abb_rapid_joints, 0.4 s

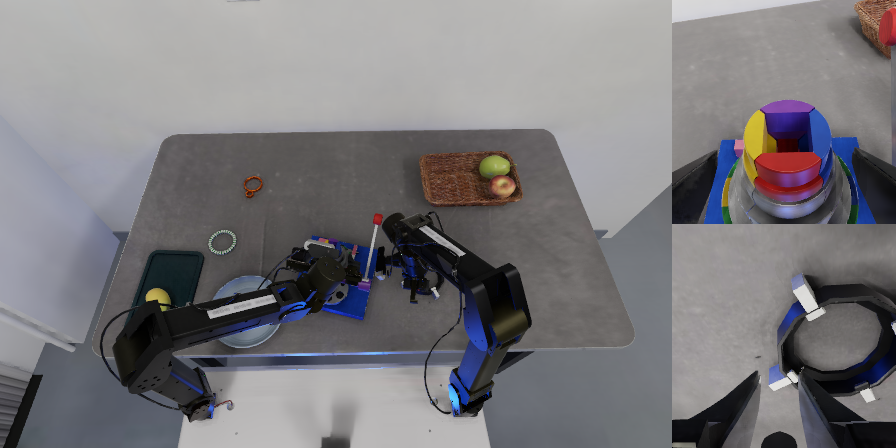R joints 23 99 71 -68 13 -54, 272 -230 73, -4 -25 -97, 98 -21 1, 23. L joints -59 90 58 -5 -39 -24, 308 -7 177, 83 -22 -50, -26 -97 -1, 83. Camera -121 -34 986, 53 2 -85, -1 -100 -3
T_ROB_R: MoveAbsJ [23.0,98.9,70.8,-67.6,12.9,-53.6], vmax, fine, tool0;
T_ROB_R: g_MoveTo 23.1;
T_ROB_L: MoveAbsJ [-59.1,90.1,58.5,-5.3,-38.7,-23.9], vmax, fine, tool0;
T_ROB_L: g_MoveTo 82.6;

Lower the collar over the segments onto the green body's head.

T_ROB_R: MoveAbsJ [21.6,100.7,65.4,-60.9,13.3,-55.0], vmax, fine, tool0;
T_ROB_R: g_MoveTo 22.6;
T_ROB_L: g_MoveTo 83.8;
